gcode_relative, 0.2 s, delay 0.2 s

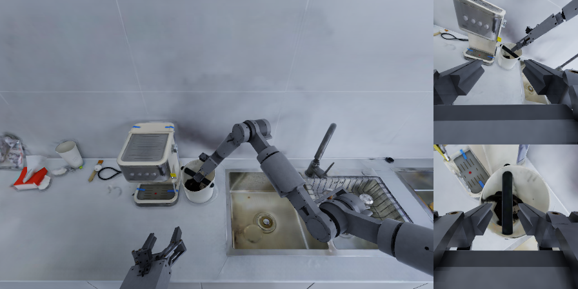R 656 63 314, 28 38 -88, 82 -58 2, 44. L 363 146 407, 91 -6 -40, 7 -95 31, 66. Base. Camera 105 2 992, 73 0 -68, 0 -100 0

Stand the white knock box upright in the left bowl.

T1 G91 G1 X1.4 Y1.3 Z-2.3 A-0.2 B-0.2 C0.2 S46.3
